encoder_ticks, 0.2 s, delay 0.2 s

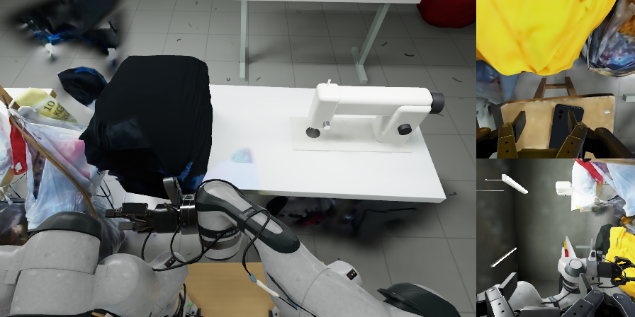R joints 37 -34 26 -150 133 130 -39, 154 317 1004, -7 100 0, 0 0 -100, 89. L joints 54 -3 38 -146 4 135 1, -12 637 632, -2 -15 -99, 100 -6 -1, 64. Camera -107 -7 1707, 55 1 -84, 2 -100 1
2468,1661,2343,340,3559,3529,1609,89,2661,2014,2476,382,2094,3587,2057,64

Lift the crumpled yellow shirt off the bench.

2468,1661,2343,340,3559,3529,1609,89,2682,2162,2483,533,1952,3606,2141,46
